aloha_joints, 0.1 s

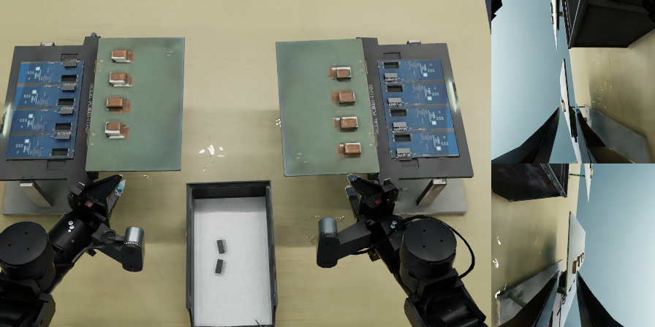R joints 18 61 19 25 -6 -86, 326 -184 143, 87 39 -30, 32 2 95, 24. L joints -13 67 19 34 16 95, 336 171 139, 84 -49 -24, -20 14 -97, 24. Camera 2 -23 958, 41 0 -91, -2 -100 -1
[-0.230, 1.175, 0.331, 0.597, 0.283, 1.651, 0.28, 0.313, 1.059, 0.340, 0.436, -0.107, -1.509, 0.27]

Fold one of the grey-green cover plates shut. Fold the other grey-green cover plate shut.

[-0.230, 1.175, 0.331, 0.597, 0.283, 1.651, 0.27, 0.330, 1.107, 0.276, 0.612, -0.114, -1.628, 0.27]
